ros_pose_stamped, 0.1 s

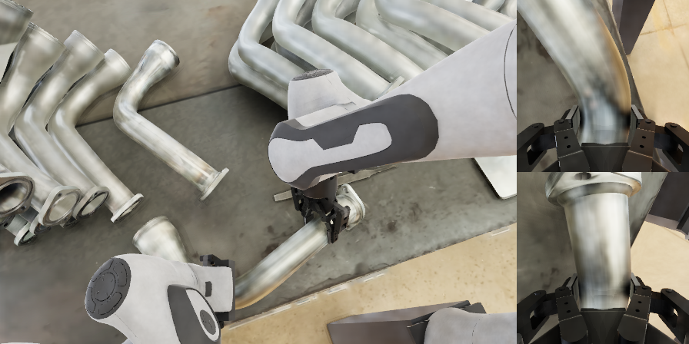R 289 -180 80, -57 2 -82, -75 -42 51, 53. L 225 45 47, -4 -34 -94, -97 25 -5, 55. Camera 148 4 762, 41 -13 -90, -28 -96 1
right_pose: {position: {x: 0.2894, y: -0.1796, z: 0.0803}, orientation: {x: 0.804, y: -0.516, z: -0.253, w: 0.153}}
right_gripper: {position: 0.0535}
left_pose: {position: {x: 0.2251, y: 0.0451, z: 0.0471}, orientation: {x: 0.600, y: -0.780, z: 0.125, w: 0.123}}
left_gripper: {position: 0.0548}

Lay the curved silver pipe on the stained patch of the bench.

right_pose: {position: {x: 0.2871, y: -0.1786, z: 0.0817}, orientation: {x: 0.804, y: -0.514, z: -0.255, w: 0.154}}
right_gripper: {position: 0.0805}
left_pose: {position: {x: 0.2261, y: 0.0441, z: 0.0483}, orientation: {x: 0.603, y: -0.778, z: 0.125, w: 0.122}}
left_gripper: {position: 0.0807}
